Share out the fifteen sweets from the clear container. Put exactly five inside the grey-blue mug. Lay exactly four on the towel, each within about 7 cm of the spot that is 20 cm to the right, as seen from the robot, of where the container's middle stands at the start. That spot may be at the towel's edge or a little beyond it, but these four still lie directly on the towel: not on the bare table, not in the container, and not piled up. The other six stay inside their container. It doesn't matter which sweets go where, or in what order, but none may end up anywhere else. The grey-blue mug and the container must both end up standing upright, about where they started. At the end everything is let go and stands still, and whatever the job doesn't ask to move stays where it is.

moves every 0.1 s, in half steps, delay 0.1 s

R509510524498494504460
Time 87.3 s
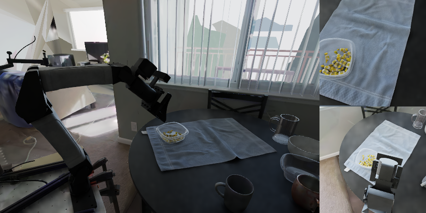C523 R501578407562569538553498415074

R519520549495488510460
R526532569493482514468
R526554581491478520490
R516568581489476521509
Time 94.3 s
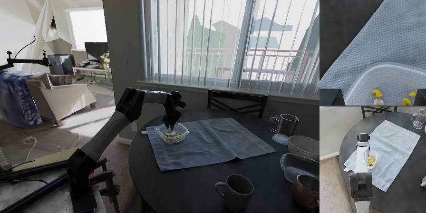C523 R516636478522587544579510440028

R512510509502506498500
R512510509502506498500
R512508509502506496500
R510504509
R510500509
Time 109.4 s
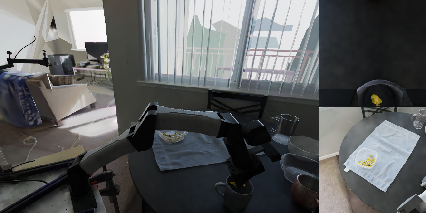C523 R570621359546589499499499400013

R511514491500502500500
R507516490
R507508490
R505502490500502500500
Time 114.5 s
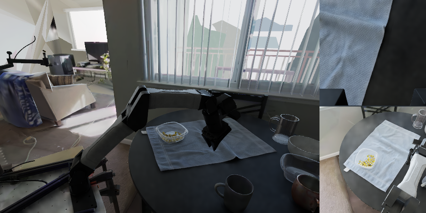C523 R557613402539588528552504415025

R465460596509458486500
R463458596509458484500
R463456596511458485500
R463456594511460485500
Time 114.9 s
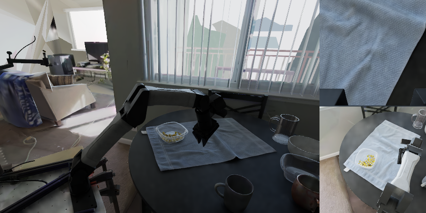C523 R549617414529589534567507426025

R463456594511460483500
R457458592513460485500
R455460592513458485500
R455458592515458485500
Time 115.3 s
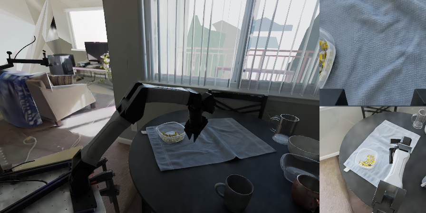C523 R539619426519590540578510439025

R453458590515460485500
R472454569515470483500
R475454563515472483500
R481452557515474483500
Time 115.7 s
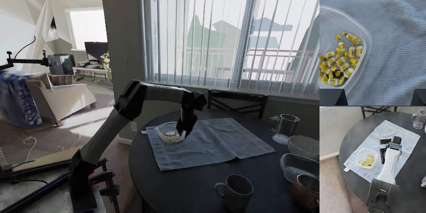C523 R531621434510590543587513452025

R481452557515474483500
R485452551515478483500
R483452549515480483500
R488454545515482485500
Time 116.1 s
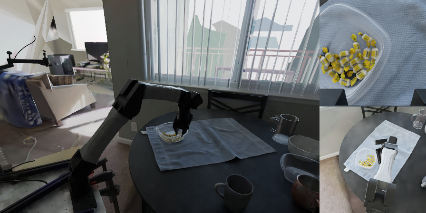C523 R526622439505589545591515461025

R492452544515484483500
R496450544515484483500
R494452542515486483500
R496452540515486483500
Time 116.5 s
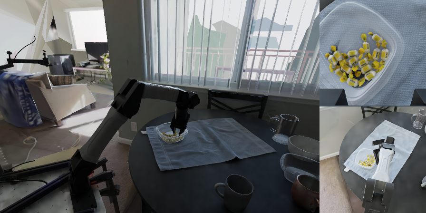C523 R523622442502589546593515466025

R494452540515486485500
R498452540515486485500
R502450536515488485500
R504450532515490483500
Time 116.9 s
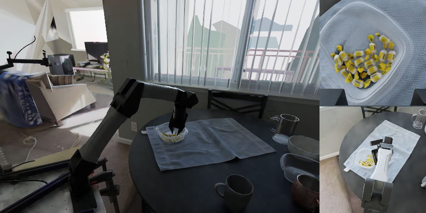C523 R521622443500588547594516469025

R506452530513492483500
R509452528513494485500
R508450530513494483500
R509454526513494485500
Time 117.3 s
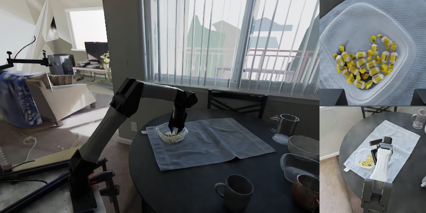C523 R520621444501588548594515470025

R509464520511496489500
R506486508506498494500
R504506500
R500514496
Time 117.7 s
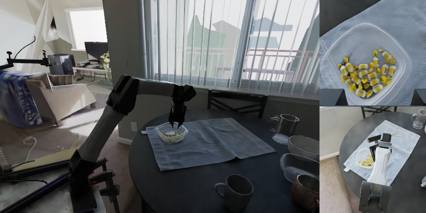C523 R522615448506584554596510474025

R498514494
R498514494
R498514494
R498514494
R496514496
R496512496
R496512498
R498510498
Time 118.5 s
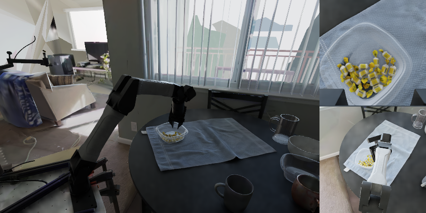C523 R521615448506584553596510474025

R498510498
R509518524498502500500
R517526551500502498500
R526532573502504496500
R527530590502506492500
R525524593505508490500
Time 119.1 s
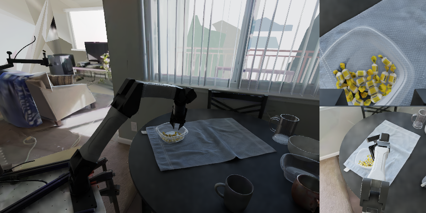C523 R523620454504584553596511475025

R527520592505510488500
R525510563505510490500
R522522547502510492500
R518530535500512494500
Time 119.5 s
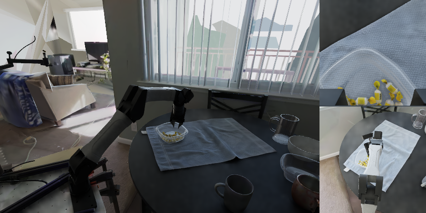C523 R524625466506583555596509475025

R520534535500510494500
R516526533500508494500
R513520525500508496500
R511514519500508496500
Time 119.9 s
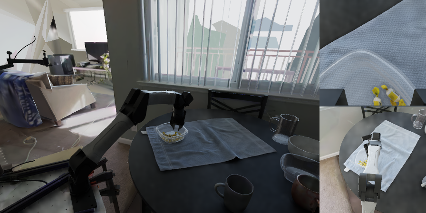C523 R525632468506584554596510473025

R513512515500506496500
R513514515500506494500
R513516515498506496500
R511518513498506496500
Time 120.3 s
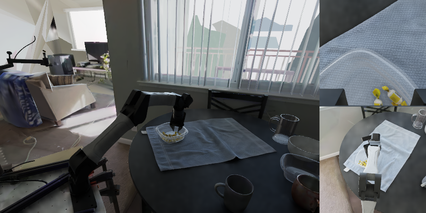C523 R525634469506585553596511473025

R509520513498506496500
R506518508496506498500
R506514508498506498500
R505512510498506498500
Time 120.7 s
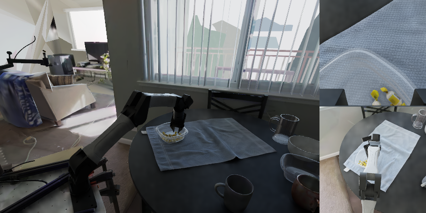C523 R525636469506585552596511472025

R505506510498504496500
R507504510498504496500
R507502510500504496500
R507502510500504496500
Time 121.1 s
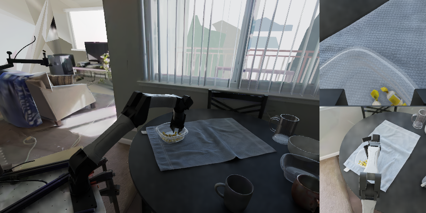C523 R525637469506585552595511472025

R504500508
R506500508
R506498506
R506496504
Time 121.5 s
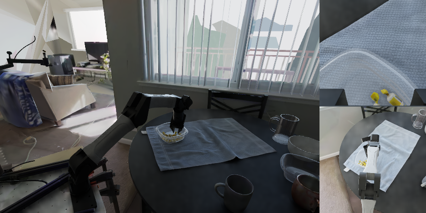C523 R525637470507586551595510471025

R506496502
R504498500
hold
hold
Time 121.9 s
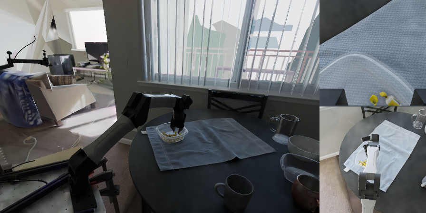C523 R526637470508585552595509471025

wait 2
R498510496498500502500
R496516496
R496520494496500504500
R494526494496500504500
R492530492494500506500
R492528492494500506500
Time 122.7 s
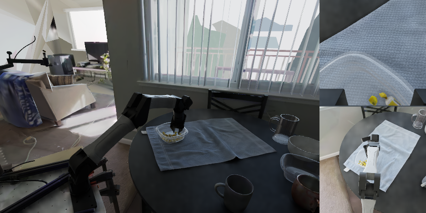C523 R526638470508585552595509471025

R494520492
R496512494
R496502496
R496500496
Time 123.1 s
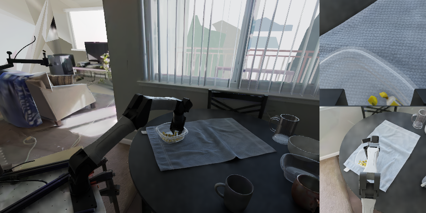C523 R525642470506586550595510470025

R496500496
R496500496
R496500496
R496502494
R494504494
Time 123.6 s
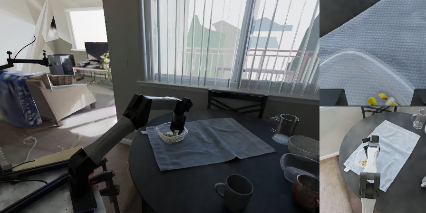C523 R526641470507586551595510470025

R492506492
R494506494
R496504496
R496502496
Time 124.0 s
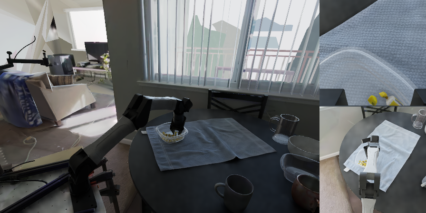C523 R525641470506586550595510470025

hold
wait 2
R498502498500500500495
R498502498500500500495
R498502498500500500495
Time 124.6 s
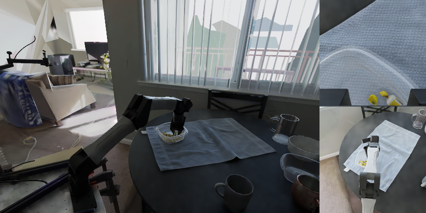C523 R525642470506587550595511470021

R502498500500500498495
R502500500500500498495
R498498500502500500495
R498498500502500500495
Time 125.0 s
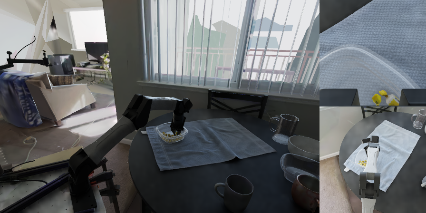C523 R525642469506587549595510470012

R498498500500500500495
R498498500500500502508
hold
hold
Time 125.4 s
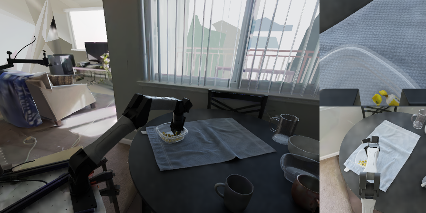C523 R525642469507587550595510470011

hold
hold
hold
R506452506506500494500
R513408515513500487500
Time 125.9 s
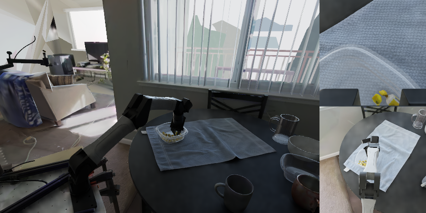C523 R525642469506587549595510470011

R519364519519500481500
R523318523525500473500
R525328525525500473500
R525356525523500475500
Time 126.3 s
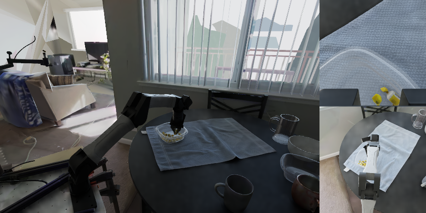C523 R525634469508586551595509470011

R532364510523504477500
R540364496521508477500
R555376475519516479500
R570384458517522481500
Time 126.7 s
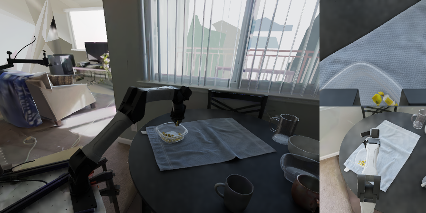C523 R527622471513582556595505470011

R585400440513530483500
R588422428509532486500
R584434426507532488500
R576438430507532488500
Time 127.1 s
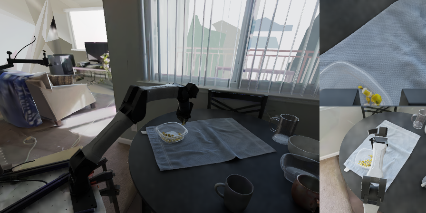C523 R537617461522580555591504459011

R572438434507530486500
R570440432505530486500
R568440429505530486500
R568438425505532486500
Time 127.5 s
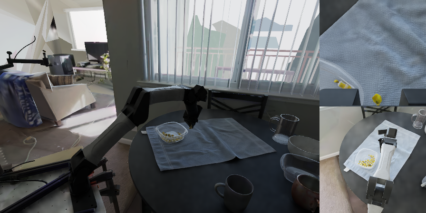C523 R545617451529581551584504446011

R566438421505532486500
R564438419505532488500
R562438417503532488500
R560436417503532486500
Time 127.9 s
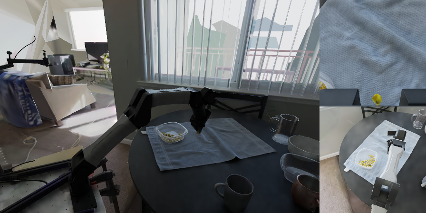C523 R553617438535582545575504435011

R560438417503532486500
R556444417503532486500
R555444415503532486500
R553442413503532486500
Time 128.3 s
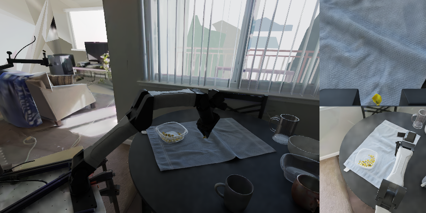C523 R560616426540583539565504424011

R551442411503532486500
R549442410503532486500
R545442408501532486500
R543440408501532486500
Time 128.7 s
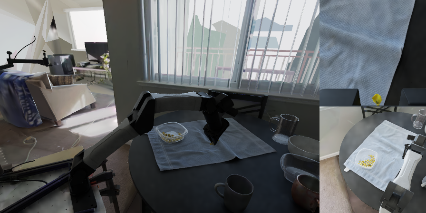C523 R565616413545584532553504416011

R541440408501532486500
R541438408501532484500
R539438406501532484500
R537440404501532484500
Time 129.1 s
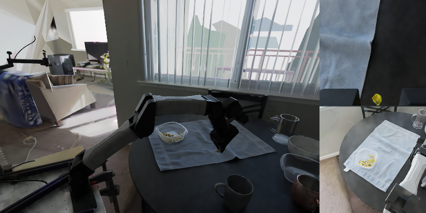C523 R569616399548585524540503409011

R533438404499532484500
R531438401499532484500
R529438401499532484500
R527436401499532484500
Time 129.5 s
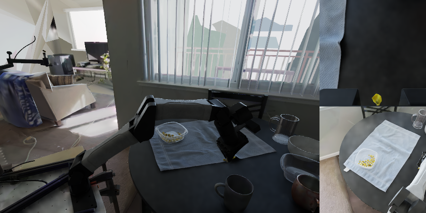C523 R572616385550585516527502404011

R523436401499532484500
R523436401497532484500
R519448403497532486500
R517456405497530488500
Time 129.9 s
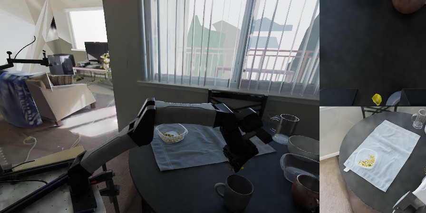C523 R573615370551585508512502401011

R514488423496526494500
R511512440496520498500
R512514463498514498500
R511536481498508502500
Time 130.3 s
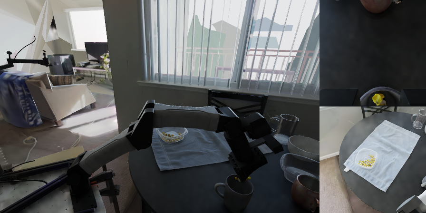C523 R573615360552586501501501400011

R509550488498506506500
R509546488498504504500
R509540486498504504500
R509528488
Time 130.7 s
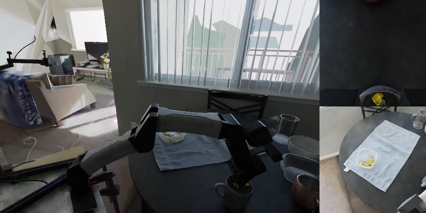C523 R572622359547588501500501400011

R511526489498504500500
R511520489
R511522489
R511522489498504498500
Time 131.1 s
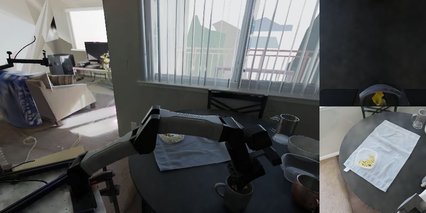C523 R572625359545589501500501400011

R511524489498504500500
R511528489
R511532489
R511522489
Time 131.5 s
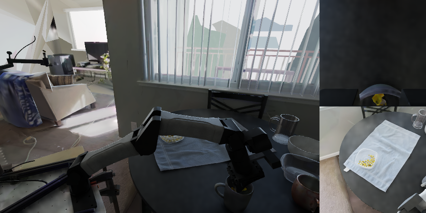C523 R571627359544590501500501400011

R513512489
R513510487
R513510489
R513510489
R513510487
R511508489
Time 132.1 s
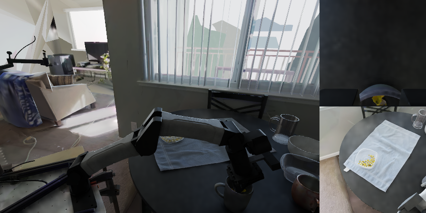C523 R571629359543590501499501400011

R511504491
R506502492
R506500496
R506498498
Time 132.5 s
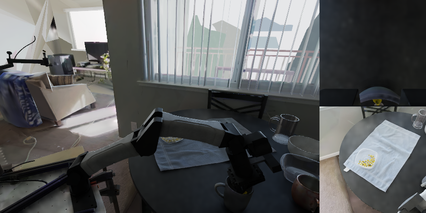C523 R572630358544590499498500400011

R504498498
R504498500
hold
hold
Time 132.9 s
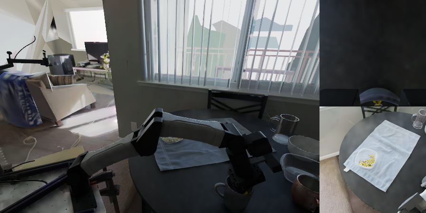C523 R572630358545589499498500400011

hold
R502500500500500502514
R502500500500500502509
hold
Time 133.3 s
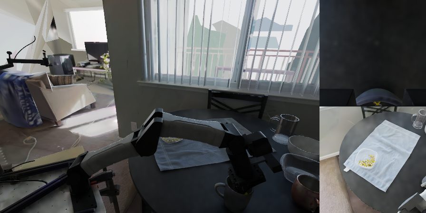C523 R573630358545589499498500400015

R488504501500500506495
R486502501
R490500501
R492498502
